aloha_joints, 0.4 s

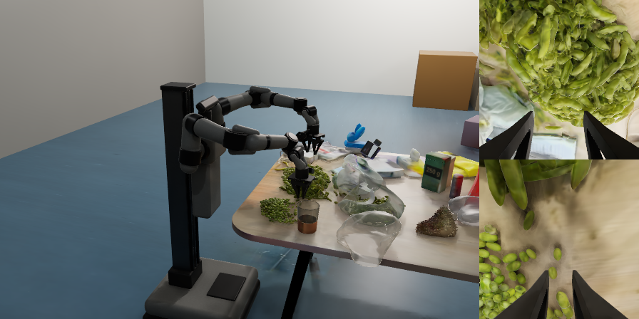R joints -86 28 -76 -97 27 67 -57, 488 -48 47, 2 -1 -100, 98 -17 2, 20. L joints -88 60 -65 -99 5 -1 -90, 489 195 172, 0 -1 -100, -85 52 0, 44. Torso joints 400. Base. Camera 742 -1731 830, -28 90 -34, 95 30 0
[-1.533, 1.040, -1.140, -1.729, 0.092, -0.012, -1.572, 0.49, -1.494, 0.480, -1.329, -1.694, 0.469, 1.178, -0.993, 0.22, 0.400, 0.000, 0.000, 0.000]

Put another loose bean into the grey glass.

[-1.533, 1.040, -1.140, -1.729, 0.092, -0.012, -1.572, 0.50, -1.440, 0.467, -1.328, -1.686, 0.471, 1.188, -0.949, 0.23, 0.400, 0.000, 0.000, 0.001]
